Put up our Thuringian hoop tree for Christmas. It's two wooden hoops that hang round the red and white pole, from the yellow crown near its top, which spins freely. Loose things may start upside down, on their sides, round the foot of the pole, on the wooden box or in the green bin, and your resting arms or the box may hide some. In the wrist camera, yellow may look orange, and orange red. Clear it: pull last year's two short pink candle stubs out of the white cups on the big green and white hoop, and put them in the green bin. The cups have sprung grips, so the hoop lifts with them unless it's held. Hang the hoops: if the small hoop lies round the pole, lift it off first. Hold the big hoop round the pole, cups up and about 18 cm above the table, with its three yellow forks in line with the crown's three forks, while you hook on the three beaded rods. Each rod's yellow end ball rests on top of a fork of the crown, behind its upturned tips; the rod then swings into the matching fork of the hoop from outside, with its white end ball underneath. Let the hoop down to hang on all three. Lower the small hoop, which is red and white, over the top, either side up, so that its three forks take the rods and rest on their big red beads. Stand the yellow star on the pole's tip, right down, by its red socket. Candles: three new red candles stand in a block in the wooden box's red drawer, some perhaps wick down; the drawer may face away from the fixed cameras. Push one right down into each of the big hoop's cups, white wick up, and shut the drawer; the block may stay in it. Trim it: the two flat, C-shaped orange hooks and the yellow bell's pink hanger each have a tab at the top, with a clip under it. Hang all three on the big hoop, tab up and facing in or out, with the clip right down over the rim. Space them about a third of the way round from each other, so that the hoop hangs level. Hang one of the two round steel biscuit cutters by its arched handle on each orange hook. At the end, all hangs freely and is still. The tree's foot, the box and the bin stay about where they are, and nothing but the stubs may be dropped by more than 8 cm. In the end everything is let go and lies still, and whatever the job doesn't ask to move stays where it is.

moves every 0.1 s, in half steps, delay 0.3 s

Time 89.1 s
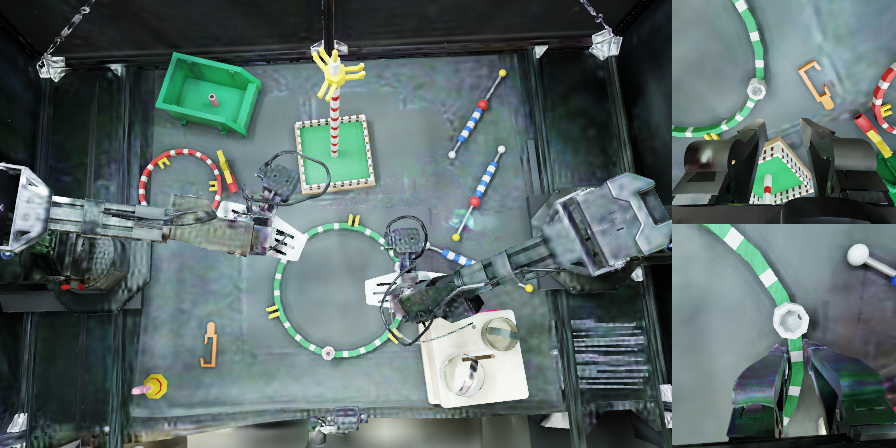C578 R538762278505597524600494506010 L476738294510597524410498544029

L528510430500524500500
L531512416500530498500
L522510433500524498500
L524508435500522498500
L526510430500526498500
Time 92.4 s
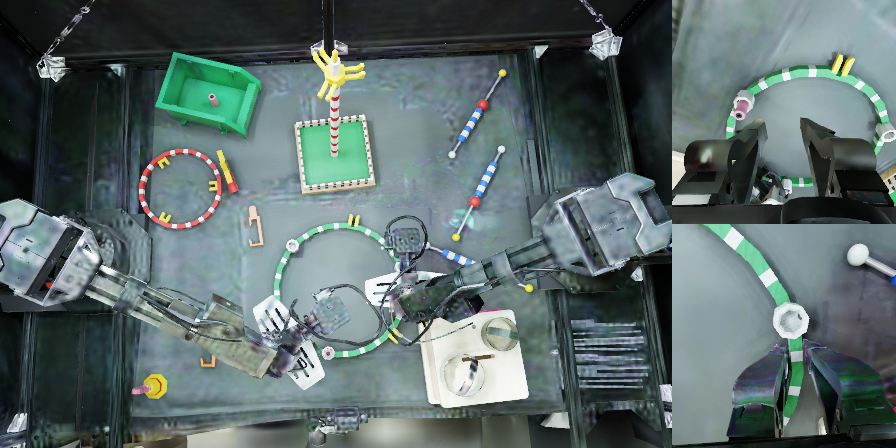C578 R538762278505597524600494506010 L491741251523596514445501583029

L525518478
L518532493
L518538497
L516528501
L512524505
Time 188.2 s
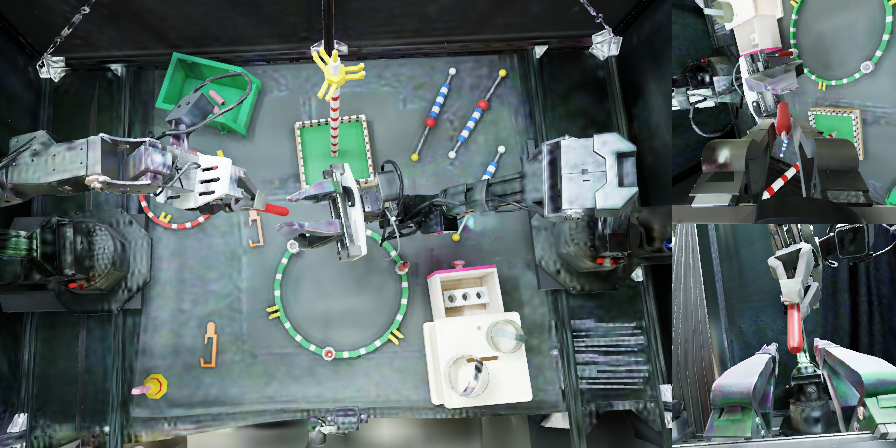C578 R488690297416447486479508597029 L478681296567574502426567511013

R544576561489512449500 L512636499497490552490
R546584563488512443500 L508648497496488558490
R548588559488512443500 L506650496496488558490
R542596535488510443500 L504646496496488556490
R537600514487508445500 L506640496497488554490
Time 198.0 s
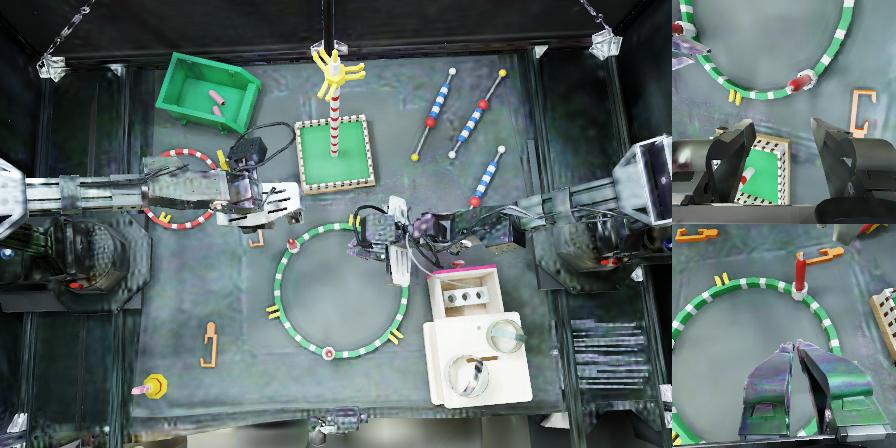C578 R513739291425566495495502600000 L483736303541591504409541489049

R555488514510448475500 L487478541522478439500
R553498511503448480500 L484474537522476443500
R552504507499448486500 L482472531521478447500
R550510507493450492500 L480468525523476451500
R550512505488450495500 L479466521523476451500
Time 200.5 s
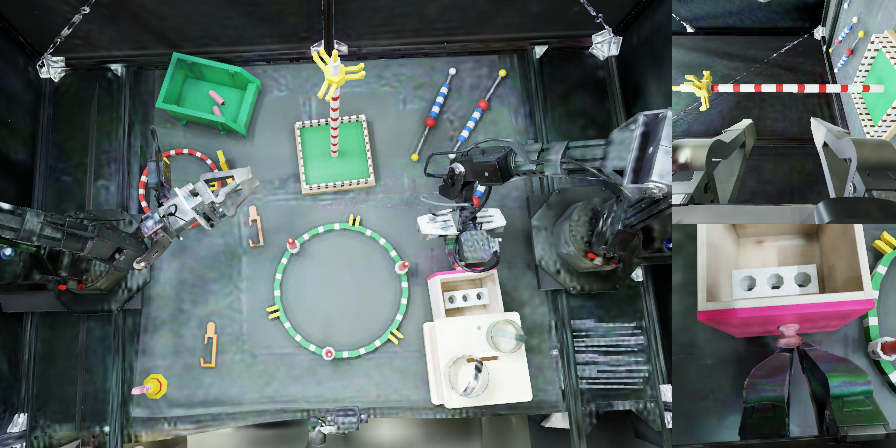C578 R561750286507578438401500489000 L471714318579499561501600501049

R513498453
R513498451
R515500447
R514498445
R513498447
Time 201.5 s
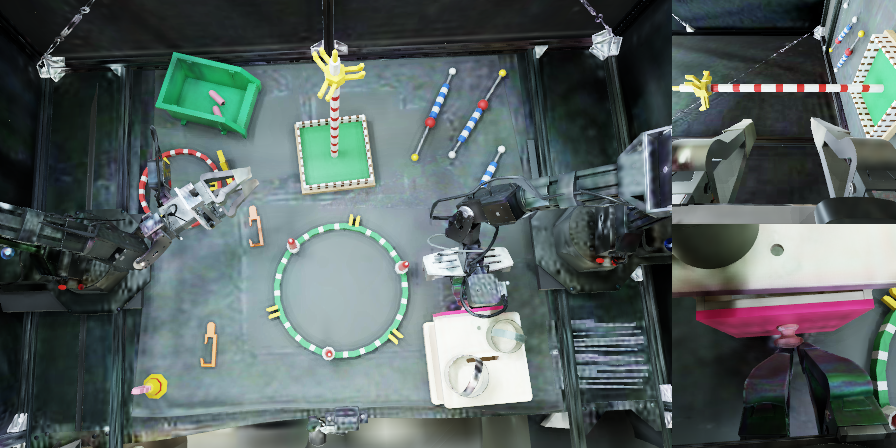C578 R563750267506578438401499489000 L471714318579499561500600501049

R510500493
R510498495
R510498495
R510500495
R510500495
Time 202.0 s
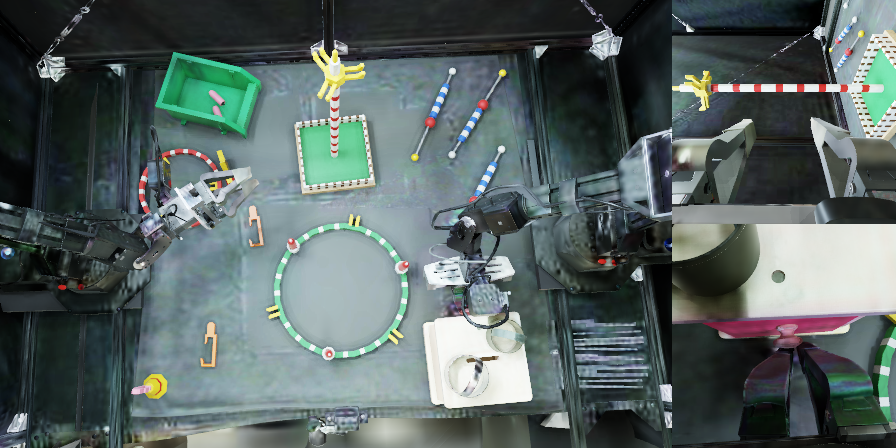C578 R563750265506578438401499489000 L471714318579499561500600501049

R508500497
R504500496
hold
hold
hold
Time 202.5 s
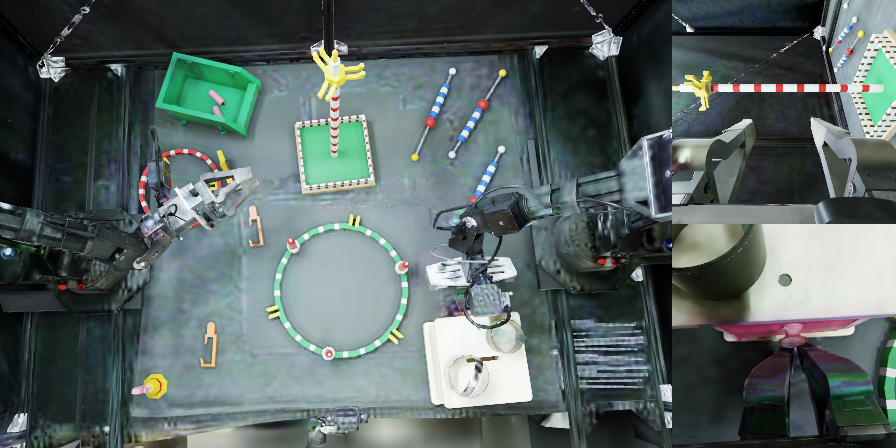C578 R565750264507577437401501490000 L471714318579499561500600501049

hold
R499490514
R496480530
R491472542
R487472549
R440462554500488506536
R396454558498476508536
R380454557496472508526
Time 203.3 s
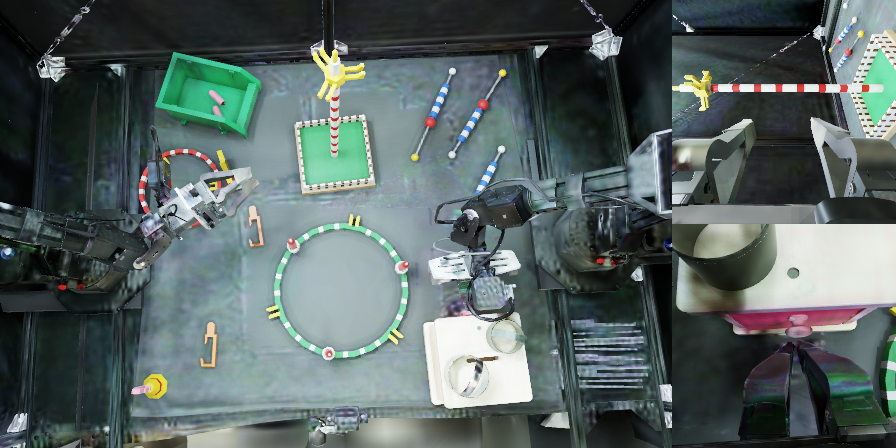C578 R566747267509576436401502488000 L471714318579499561500600501049

R386456553496472508508
R417472547498478506500
R441486542500484504500
R455496539500488504500
R457496539500490504500
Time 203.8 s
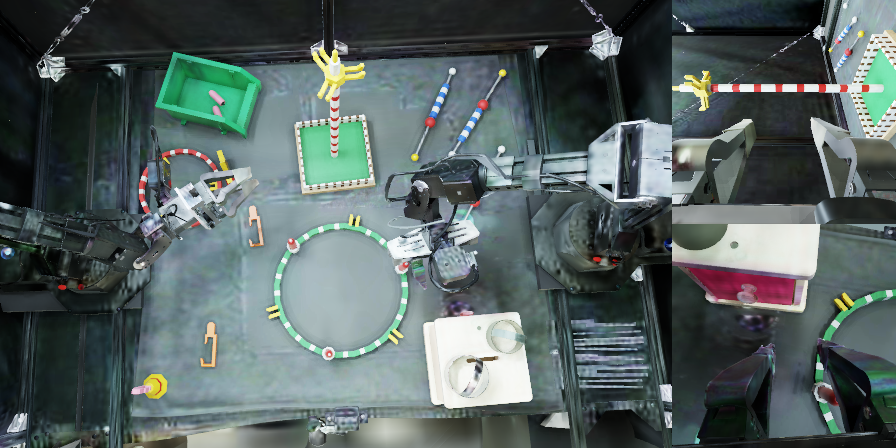C578 R547738276518575436404499471034 L471714318579499561500600501049

R461500540500490504500
R466504538500490502500
R470510538500492502500
R474514536502494502500
R476518537502494502500
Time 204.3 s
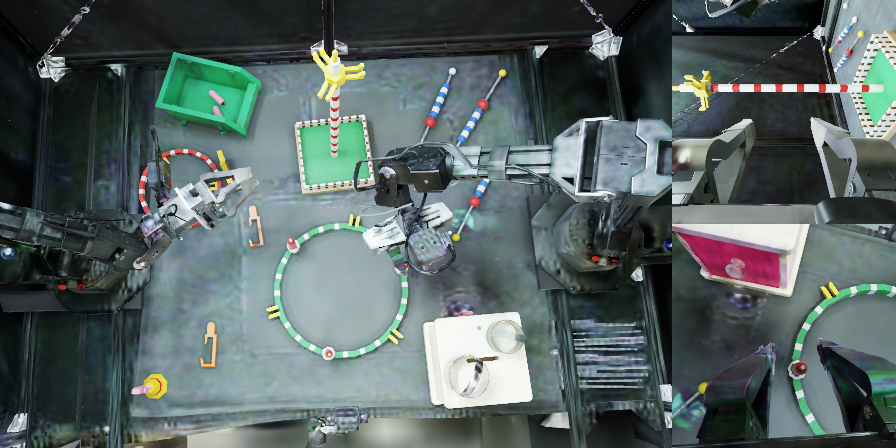C578 R540737282525574437408498461035 L471714318579499561500600501049

R478520535502494502500
R478520537500494502500
R480520537500492502500
R473528542502490502500
R469532546502488502500
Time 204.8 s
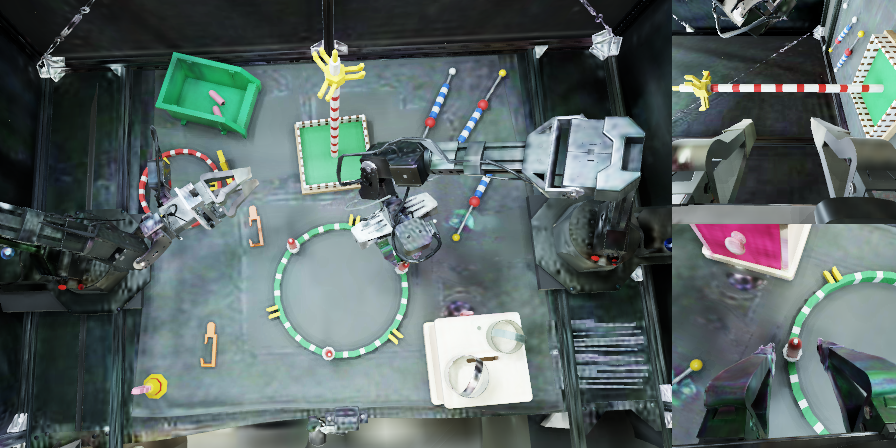C578 R536741287531573439411500455035 L471714318579499561500600501049

R467540554500486500500
R462544558500484500500
R473530546502490500500
R482510529
R489498519
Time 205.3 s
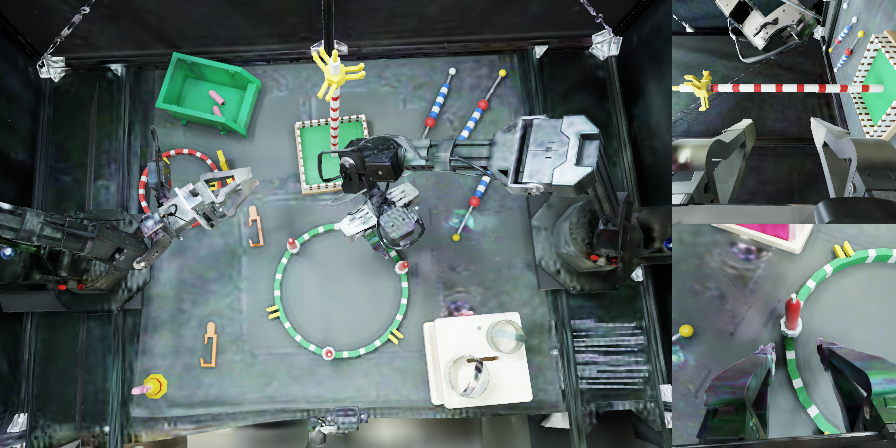C578 R532749293539571441416501446035 L471714318579499561500600501049

R489496515
R491496515
R491496515
R493496514
R495496510
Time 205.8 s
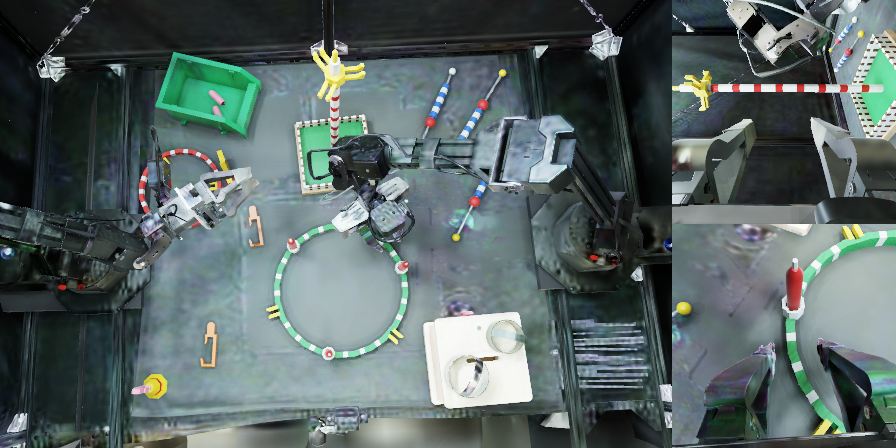C578 R530752296542571443418503443035 L471714318579499561500600501049

R496498506
hold
hold
hold
hold
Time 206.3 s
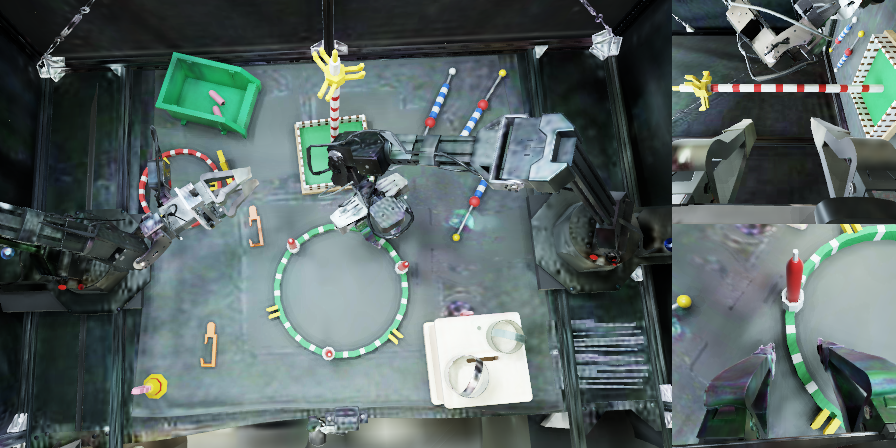C578 R529752298540572443417502444035 L471714318579499561500600501049

R509514487
R515528477
R520532471
R520526469
R518522471
R518520475
R515518477
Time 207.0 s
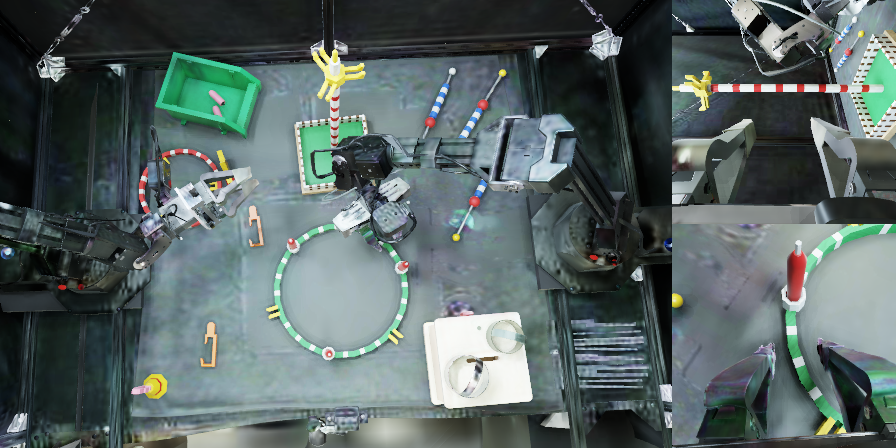C578 R530756296539573443417501444035 L471714318579499561500600501049

R515516477
R513514479
R515512481
R515512483
R515512483
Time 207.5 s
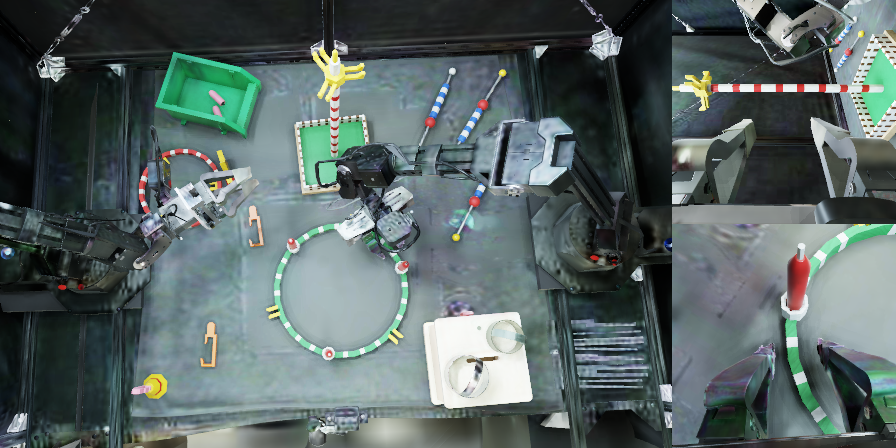C578 R532759293538573443417500444035 L471714318579499561500600501049

R513512481
R513510483
R511508487
R511506489
R511506489
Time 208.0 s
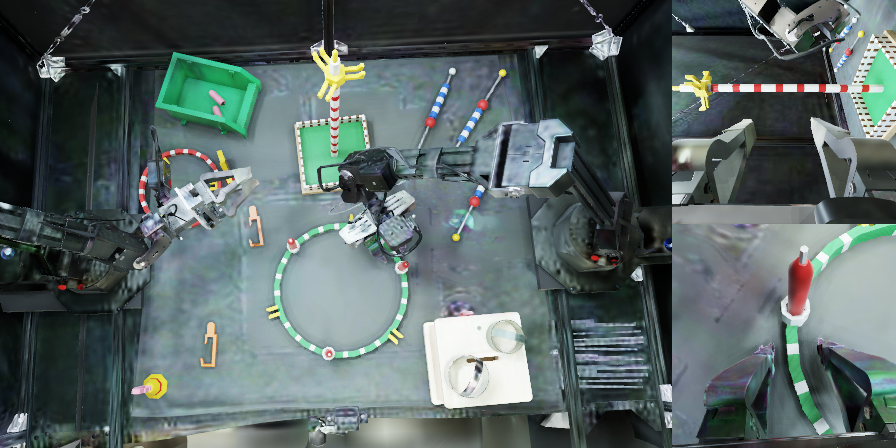C578 R533761292538573443417500444035 L471714318579499561500600501049

R511506489
R511506489
R507504490
R504504494
R504502496
hold
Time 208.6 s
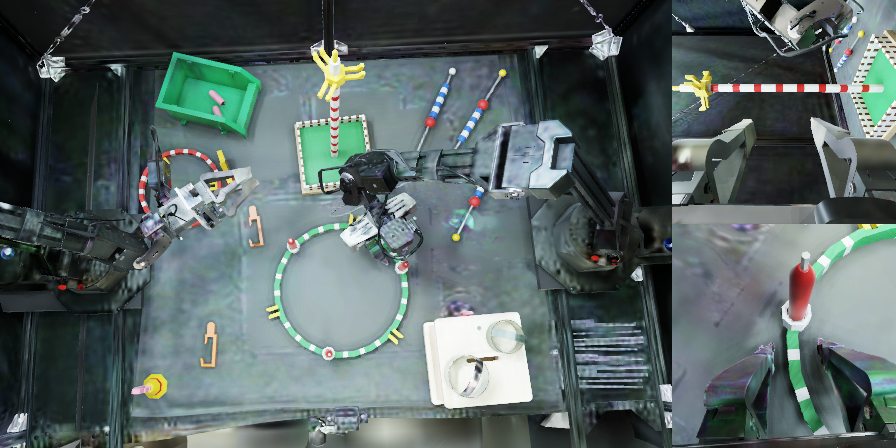C578 R534761291539573443417501444035 L471714318579499561500600501049

hold
hold
hold
R500500500500502500465
R500500500498502500465
R500500500500500500478
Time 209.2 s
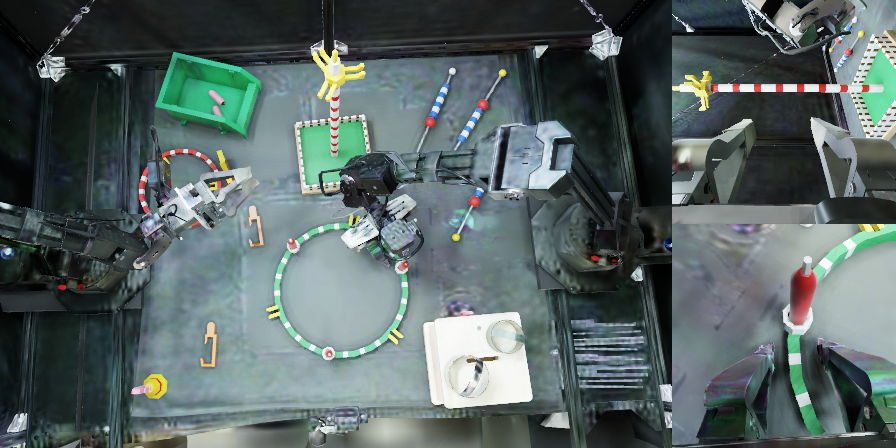C578 R534761290540572443417501444035 L471714318579499561500600501049

R500500502500500500490
R500500502500500500491
R498500502500500500491
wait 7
R500478500
R500454500
R496402500500504502491
R492356501502506504491
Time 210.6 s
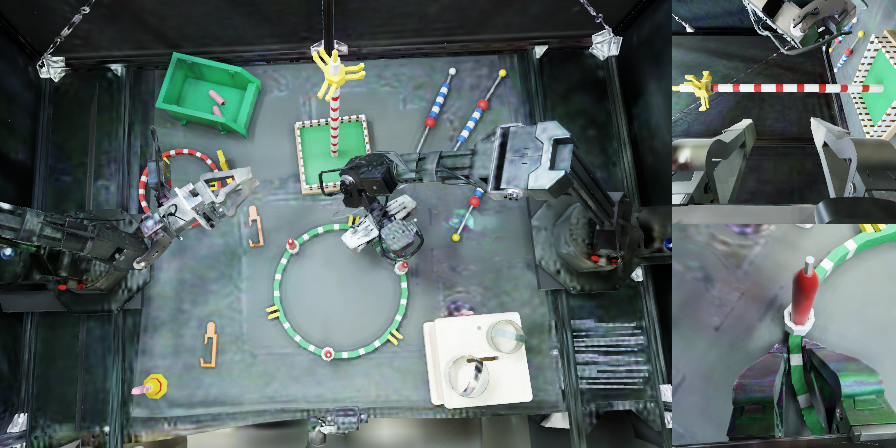C578 R534761290540571443417502444010 L471714318579499561500600501049

R490332501500514506491
R492326499500520506491
R494326500499526508491
R498324500499526508491
R502326500499528508491
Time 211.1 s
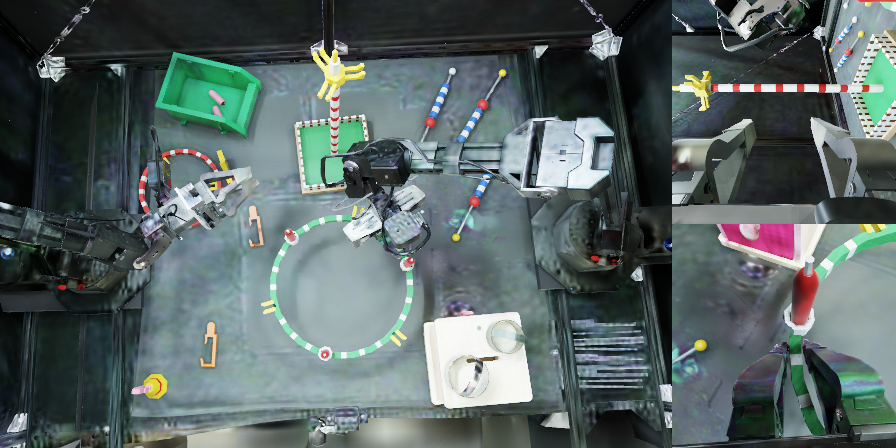C578 R535739290539571441415504448010 L471714318579499561500600501049

R504326498498528506490
R502328500498532506491
R500326502499532508491
R502326504499534508490
R502328506499536508491
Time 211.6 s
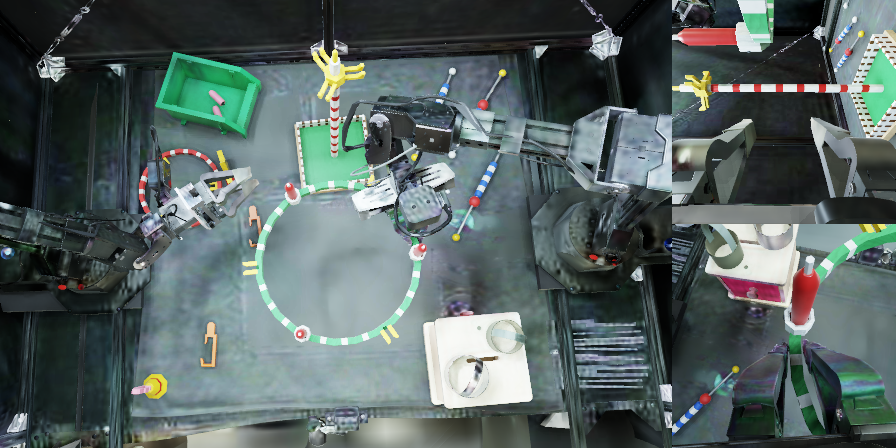C578 R535704290526571435405505468010 L471714318579499561500600501049

R505330512499538510490
R507334520499540510491
R506356532499542510491
R502378538499544510491
R495412546499540508491
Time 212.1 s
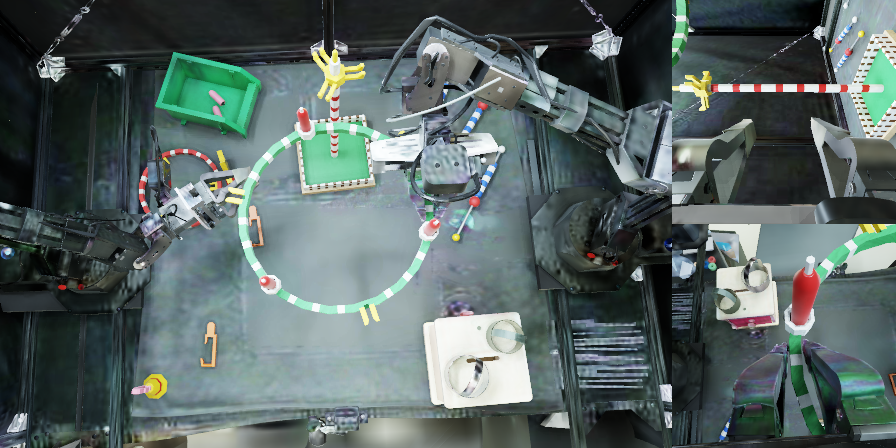C578 R535670292506572431400505496010 L471714318579499561500600501049

R489436549499538508491
R480462557500536506491
R472478564498536506491
R465490578498540504491
R460496590498546504491
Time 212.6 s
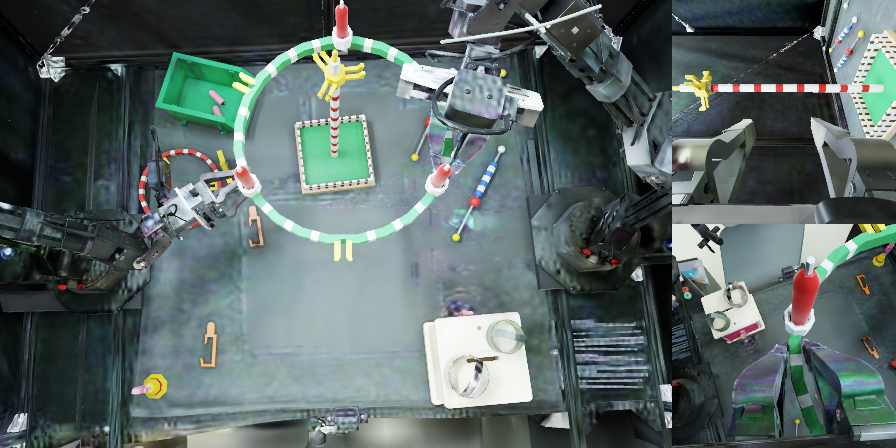C578 R535649303481573434405503530010 L471714318579499561500600501049

R467516580500540506491
R474536564500532506491
R481562541498522504491
R490572525500516504491
R495590512500510504491
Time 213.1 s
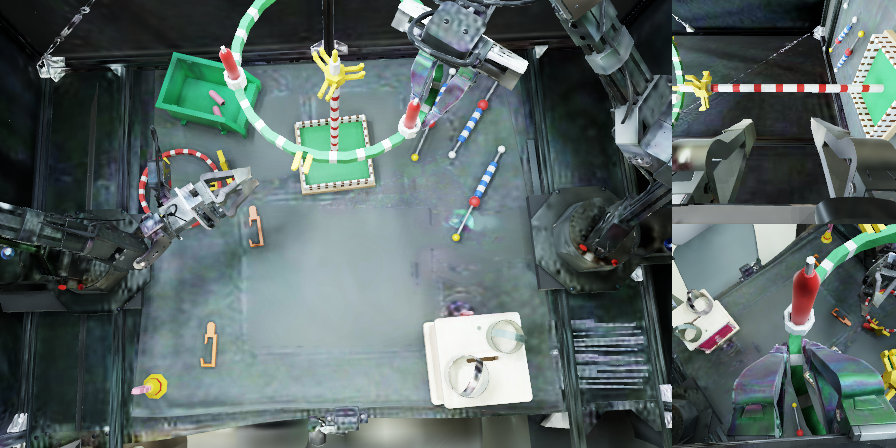C578 R528652319463572441417503556010 L471714318579499561500600501049

R498604506502506504491
R500620502
R500630500
R498638498
R498644496
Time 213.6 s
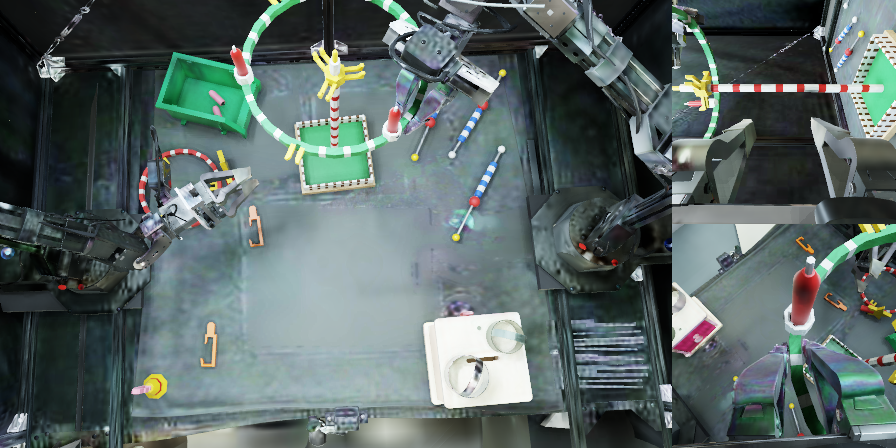C578 R527671323460572443420503560010 L471714318579499561500600501049

R498622496
R496604496
R494592496
R494590496
R494558496
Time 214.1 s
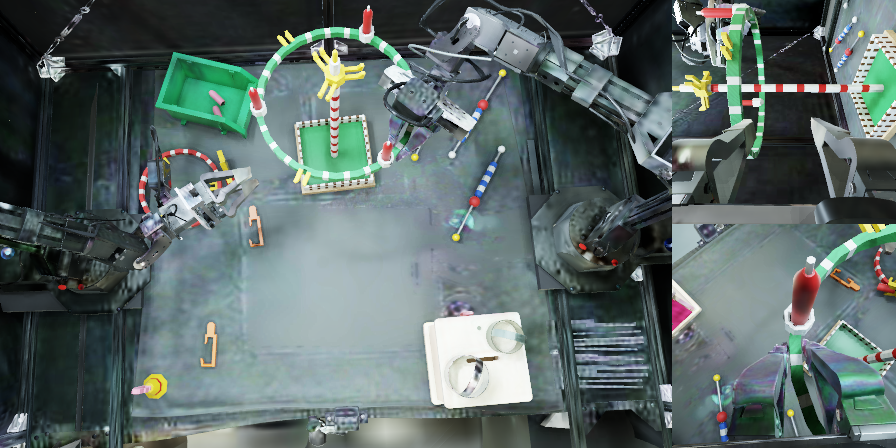C578 R528701323459572444421502561010 L471714318579499561500600501049

R494526496
R494506496
R494502496
R494502496
R496500496
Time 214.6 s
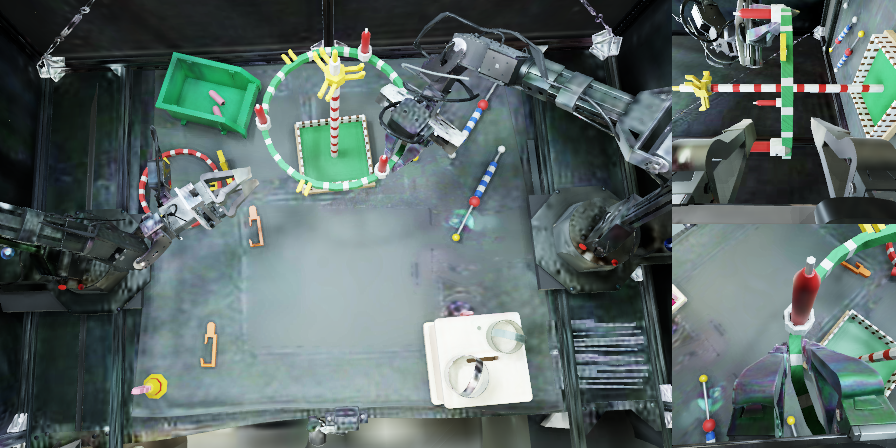C578 R527714323459572445421502561010 L471714318579499561500600501049

hold
hold
hold
hold
L517502513
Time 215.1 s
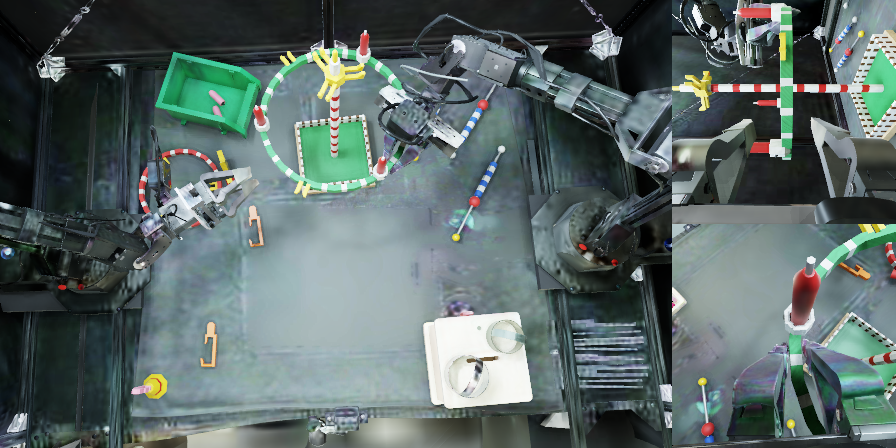C578 R527714323458572444421502561010 L471714318579499561500600501049

L533504524
L536506532498500498500
L530504526
L525502520
L523502515
L521502513
L517500513
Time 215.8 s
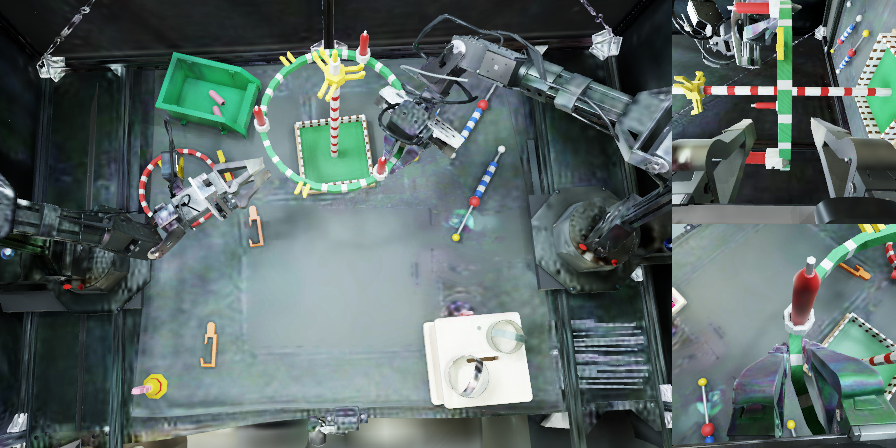C578 R527714323458571444421502561010 L476715322580499560501600500049

L515500513
L515500513
L515500513
L513500509
L508500506
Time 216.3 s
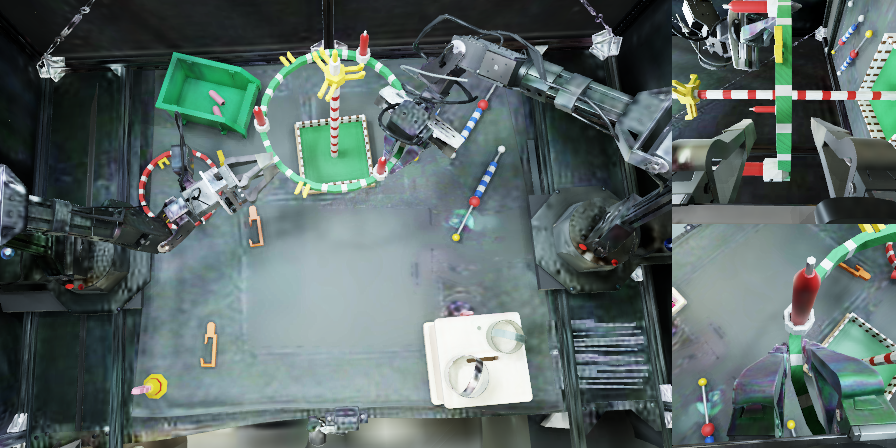C578 R527714323458571444421502561010 L480715325580499560501600500049

L504500502
hold
hold
hold
hold
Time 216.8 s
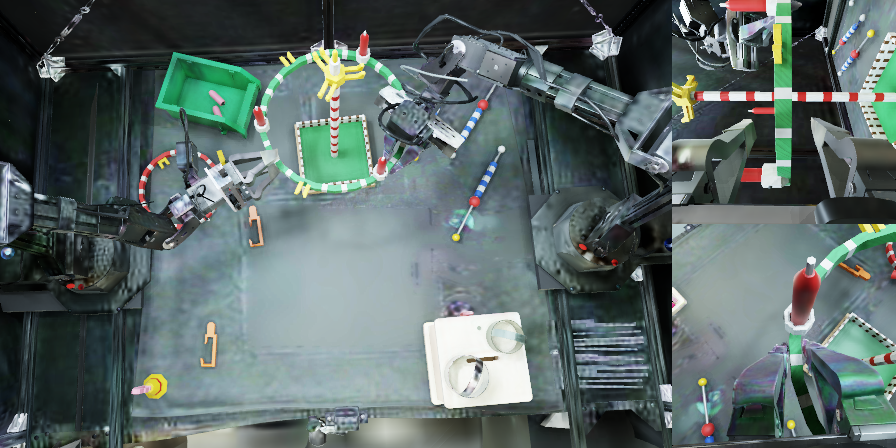C578 R527714323458571444421502561010 L482715326580499560501600500049

hold
hold
L500498502500500500460
L500498500500500500460
L500500500500500500463
L500500500500500500483
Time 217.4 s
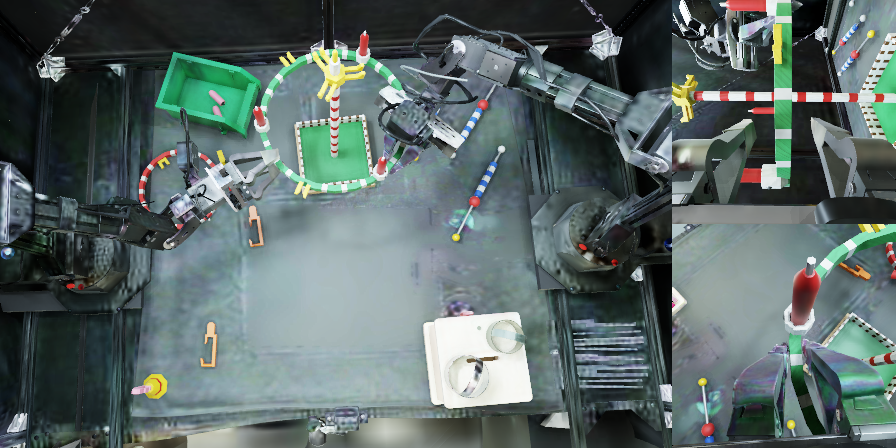C578 R527714323458571444421502561010 L482715326580499560501600500036

L500500500500500500486
L500500500500500500486
L500500500500500500486
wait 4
R500500500500500500526
R500500500500500500526
R500498502500500500520
hold
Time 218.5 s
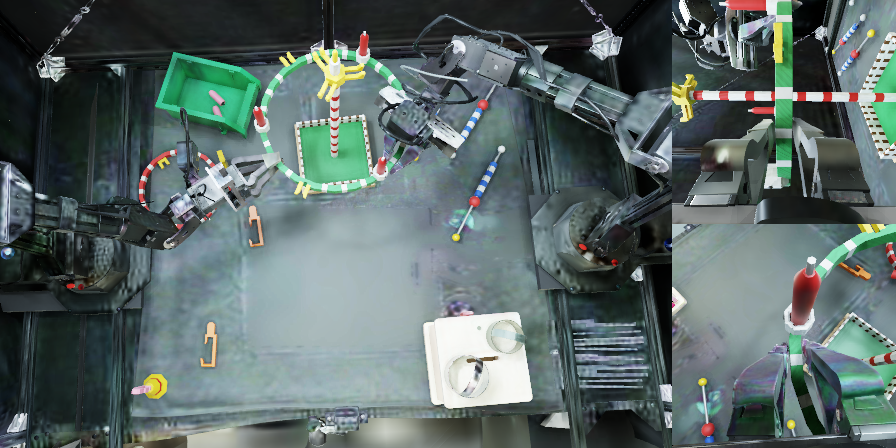C578 R527714323458571444421502561014 L482715326580499560501600500014

hold
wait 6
R509482515
R522466527
R530452540
R533448544
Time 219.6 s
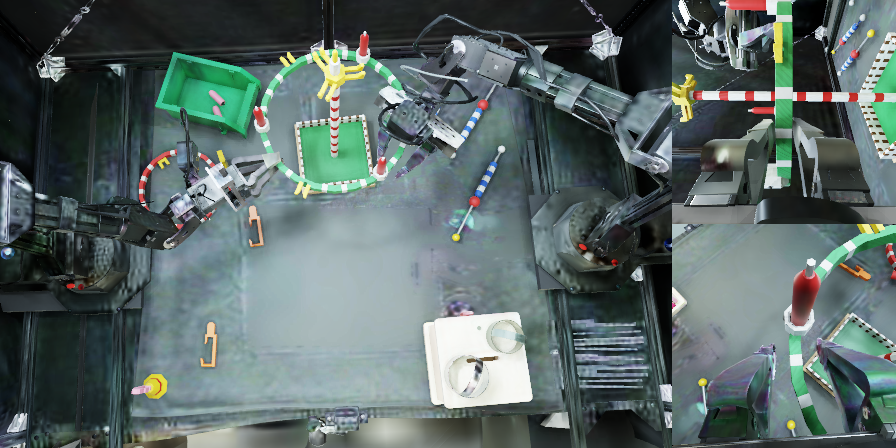C578 R527714323458571444421502561033 L482715326580499560501600500014

R559472546510500495500
R585498547519498489500
R599530550527498484500
R607556551531498478500
R601580556534496474500
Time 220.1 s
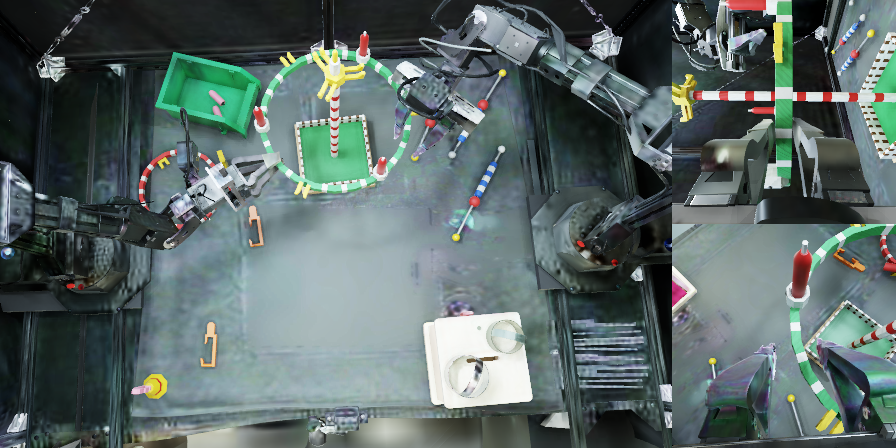C578 R535707331460574446420501560033 L482715326580499560501600500014

R594594562536496470500
R586604568538496468500
R582610571538496468500
R582614571538494468500
R584614573538494468500
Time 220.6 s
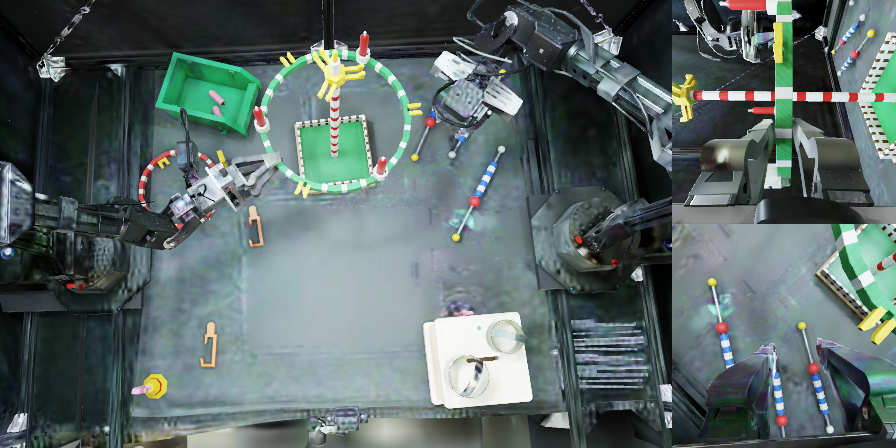C578 R555720343475591466419499558033 L482715326580499560501600500014

R586614572538494468500
R586614570538494470500
R559578544523496479500
R535540516509498489500
R518518499
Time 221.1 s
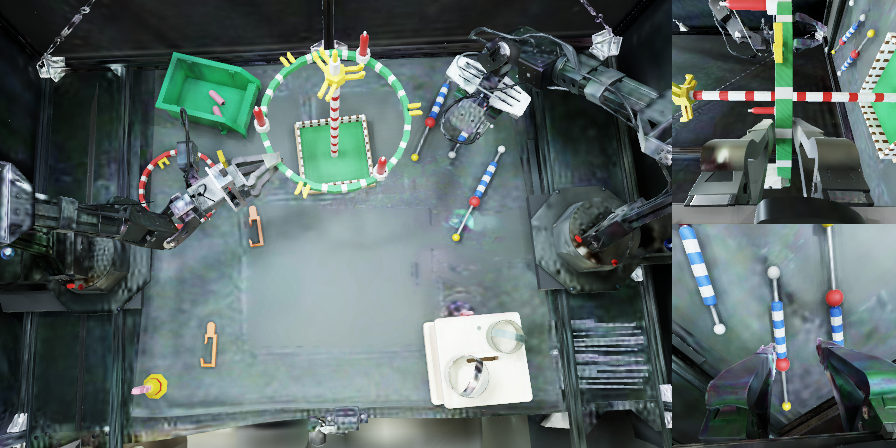C578 R571742360496600496416499554033 L482715326580499560501600500014

R514512497
R512512495
R512512495
R510508497
R506506498
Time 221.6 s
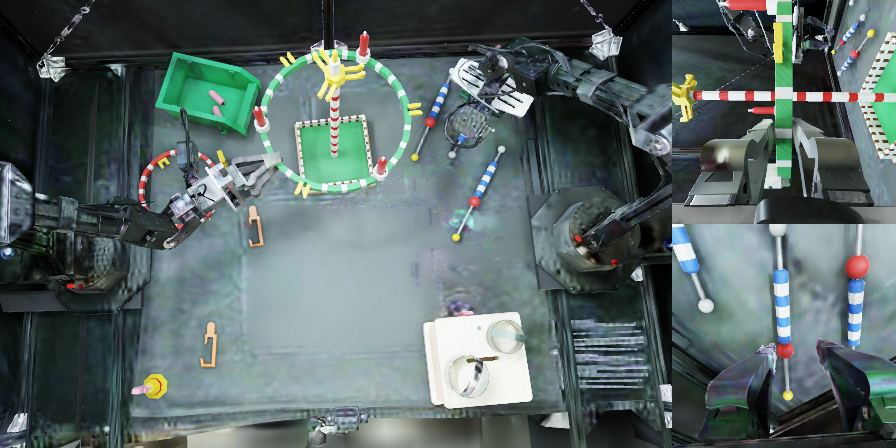C578 R575749364502600504415499553033 L482715326580499560501600500014

hold
hold
hold
hold
R502522500
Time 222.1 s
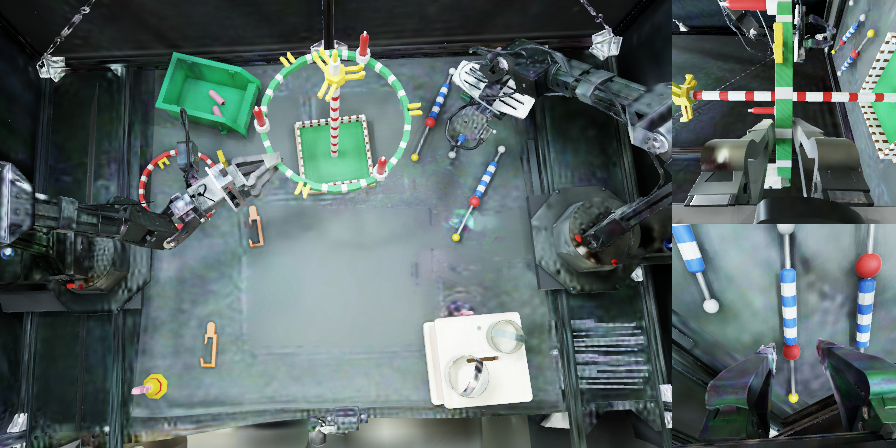C578 R576750364503600503415501553033 L482715326580499560501600500014

R504540500
R504544502
R502534502
R502528502500502500500
R500526500
R500522500
R500518500
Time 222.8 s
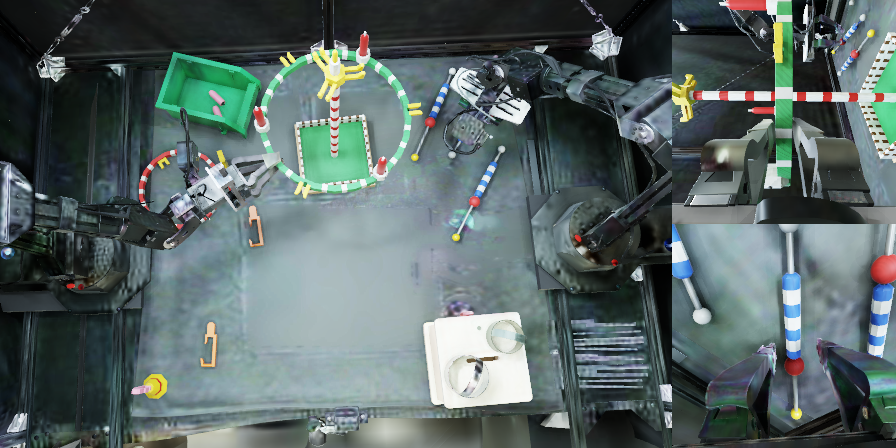C578 R577757364503600503416501554033 L482715326580499560501600500014

R502514502
R500512500
R500512500
R500512500
R500512500
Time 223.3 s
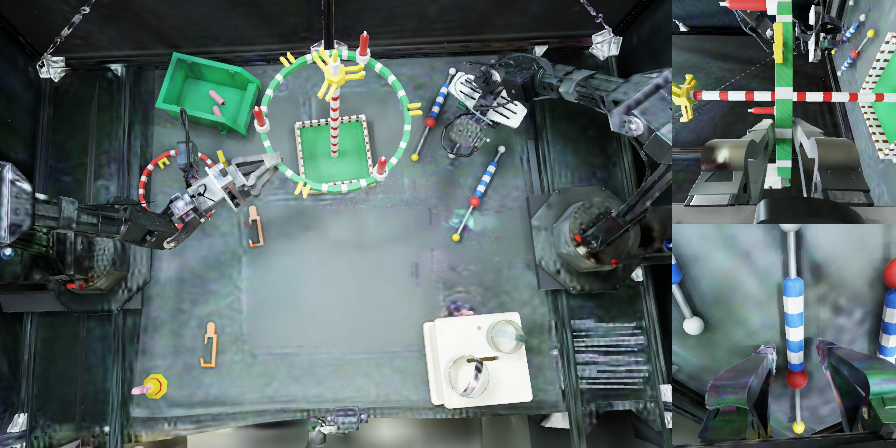C578 R577761364503600503416501554033 L482715326580499560501600500014

R500508500
hold
hold
hold
hold
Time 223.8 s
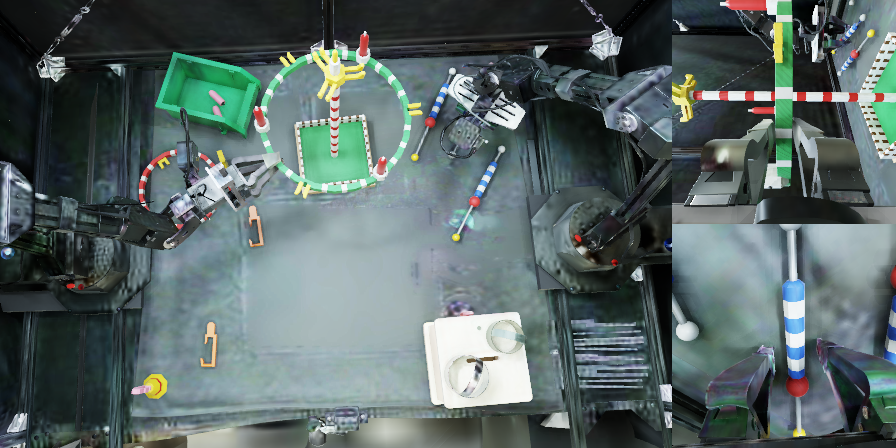C578 R577763364503600503416501554033 L482715326580499560501600500014

R500498500500500500466
R500498500500500500466
R500500500500500500479
R500498500500500500488
R500498500500500500488
R500500500500500500488
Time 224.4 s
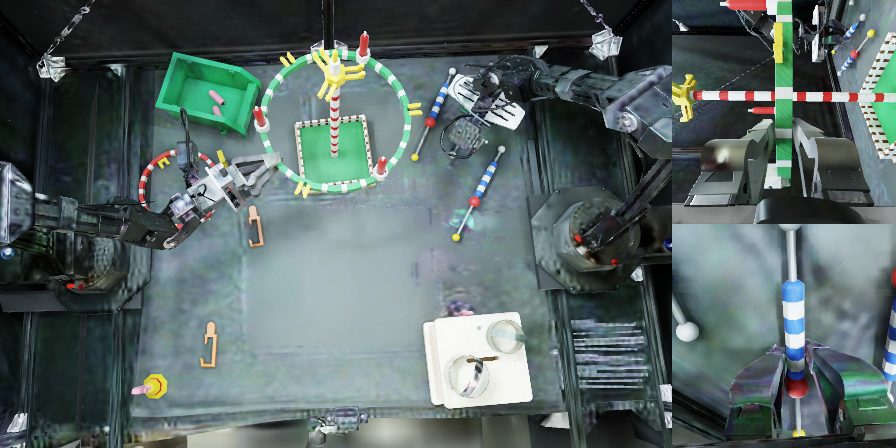C578 R577763364503600503416501554012 L482715326580499560501600500014

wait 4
R500482500
R500464500
R496446502504498500490
R492440505506498502490
R481436509510496503490
R475430510514496501490
R462412506522490501490
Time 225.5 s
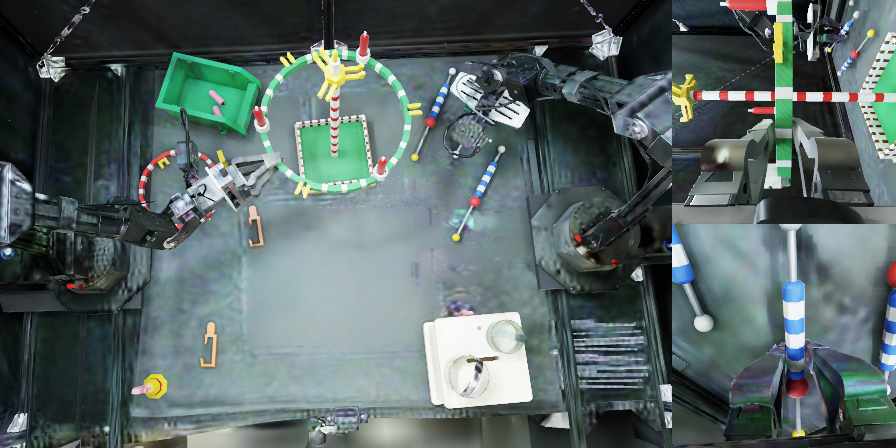C578 R578757363504600502416502554012 L482715326580499560501600500014

R450400499526486502490
R437380488532480502490
R431366480534476502490
R425358475536472504490
R426356473536472506490
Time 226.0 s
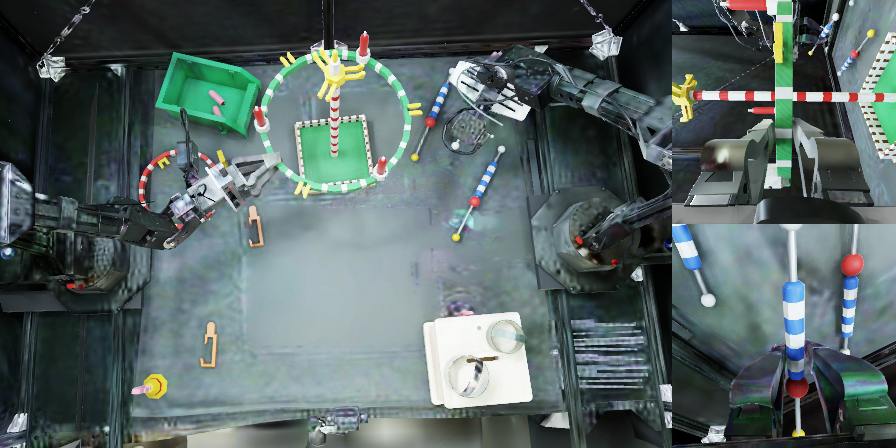C578 R572740363504599517413495550012 L482715326580499560501600500014

R417360479538476508490
R409362482541478511490
R417394489533484510490
R426424491528488508490
R436442494524492507490
